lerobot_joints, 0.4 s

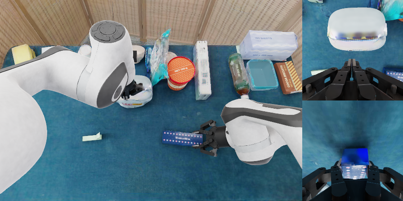R joints -40 22 37 -147 55 149 -12, 401 -164 31, -1 62 -78, -100 -2 0, 41. L joints 10 4 -25 -132 3 135 -67, 499 121 186, -1 0 -100, 9 -100 0, 1. Camera 237 9 835, 36 3 -93, 10 -99 1
{"right_j1.pos": -40.5, "right_j2.pos": 22.0, "right_j3.pos": 37.5, "right_j4.pos": -147.1, "right_j5.pos": 54.7, "right_j6.pos": 149.0, "right_j7.pos": -11.9, "right_grip.pos": 49, "left_j1.pos": 10.3, "left_j2.pos": 4.3, "left_j3.pos": -25.2, "left_j4.pos": -131.8, "left_j5.pos": 2.6, "left_j6.pos": 135.3, "left_j7.pos": -66.8, "left_grip.pos": 1}

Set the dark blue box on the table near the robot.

{"right_j1.pos": -40.3, "right_j2.pos": 22.8, "right_j3.pos": 37.2, "right_j4.pos": -146.8, "right_j5.pos": 54.4, "right_j6.pos": 149.5, "right_j7.pos": -12.2, "right_grip.pos": 1, "left_j1.pos": 9.4, "left_j2.pos": 6.3, "left_j3.pos": -25.4, "left_j4.pos": -130.6, "left_j5.pos": 4.1, "left_j6.pos": 136.3, "left_j7.pos": -69.9, "left_grip.pos": 0}
